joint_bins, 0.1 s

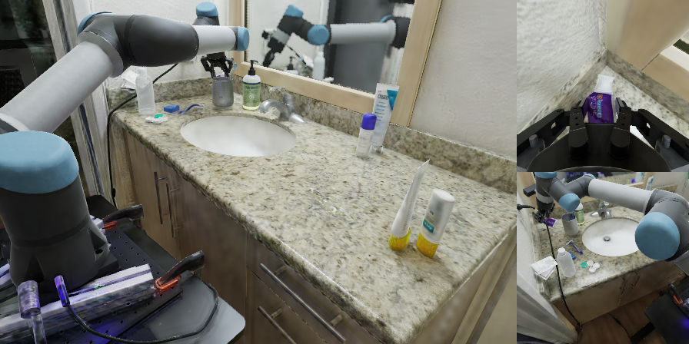R joints -156 -23 27 -120 -87 -5, 839 534 91, 40 23 -89, 50 -86 0, 46. Camera -93 -545 379, 66 59 -47, 68 -73 3

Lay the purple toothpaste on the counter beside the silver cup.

128 129 129 126 128 128 19
